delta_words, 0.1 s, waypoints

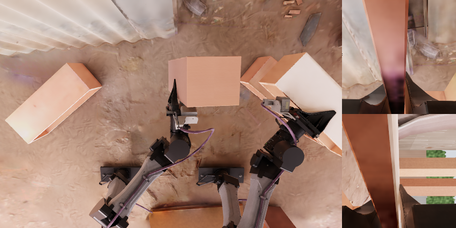R 441 672 -129, 66 2 75, 0 -100 2, 11. L -5 714 -46, -1 0 100, 99 16 1, 10. Camera 999, -3 98 -20, 100 3 0

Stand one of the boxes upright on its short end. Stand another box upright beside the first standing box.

R up 1 tipaway 0 close 11 L right 14 down 37 away 1 tipnear 1 tipright 6 close 10
